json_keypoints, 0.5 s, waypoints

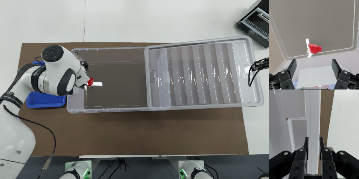R 640 -630 260, 0 -12 -99, 4 -99 12, 21. L 625 291 141, 1 4 -100, -99 15 -1, 81. Camera 427 10 879, 17 -1 -99, -1 -100 1
{"right": {"points": [639.5, -615.3, 378.6, 639.2, -609.5, 257.1, 640.8, -649.8, 261.9]}, "left": {"points": [623.8, 286.2, 260.6, 575.5, 298.2, 140.3, 675.1, 282.9, 141.0]}}

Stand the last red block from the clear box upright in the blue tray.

{"right": {"points": [639.6, -615.5, 378.8, 639.6, -619.9, 258.5, 640.4, -639.7, 260.8]}, "left": {"points": [618.7, 280.6, 183.3, 575.8, 316.8, 66.0, 673.5, 292.4, 65.8]}}
